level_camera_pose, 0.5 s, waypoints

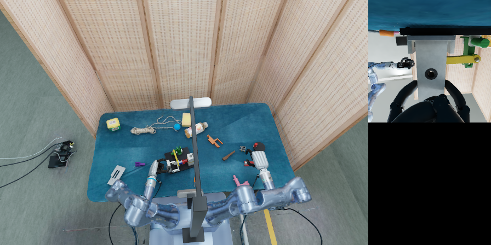R 371 1213 524, -74 60 32, -5 -52 85, 29, tips -31 99 112, -51 121 134, -52 87 95, -55 85 65, -70 83 53. L -118 1321 516, 95 1 30, -30 0 95, 40, tips 23 97 120, 45 126 140, 38 76 82, 48 74 63, 62 70 51. Camera 1406, -1 84 54, 100 1 0
R593803381426560532495448585029t500500500i500500500m500500500r500500500l500500500 L470830379595501530470500595040t500500500i500500500m500500500r500500500l500500500

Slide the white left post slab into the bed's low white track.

R593803381426560532495448585035t500500499i500499500 L473830380595501531469500595000i500499500
